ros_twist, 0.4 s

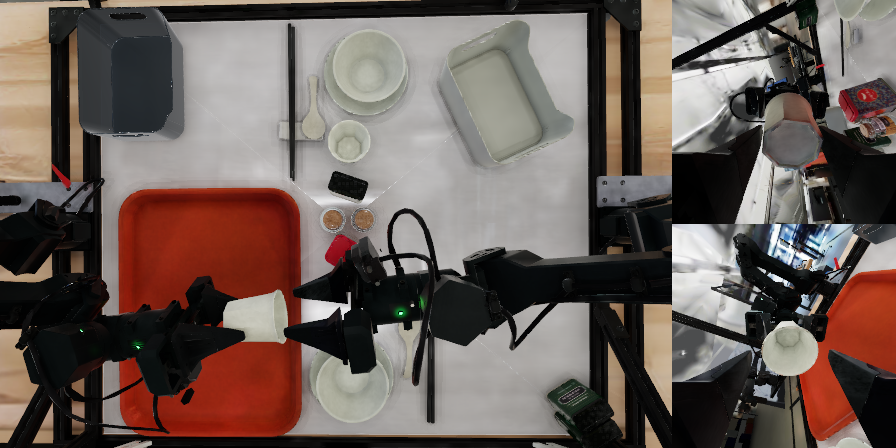R -101 51 195, -12 99 -7, 40 -1 -92, 77. L -113 125 188, 13 -99 7, 34 -2 -94, 55. Camera 6 -9 697, 0 3 -100, -1 -100 -3

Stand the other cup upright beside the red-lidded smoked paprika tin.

right_twist: {linear: {x: -0.005, y: 0.054, z: -0.005}, angular: {x: 0.00, y: -0.01, z: 0.01}}
right_gripper: {position: 0.074}
left_twist: {linear: {x: 0.000, y: 0.000, z: 0.000}, angular: {x: 0.00, y: 0.00, z: 0.00}}
left_gripper: {position: 0.014}
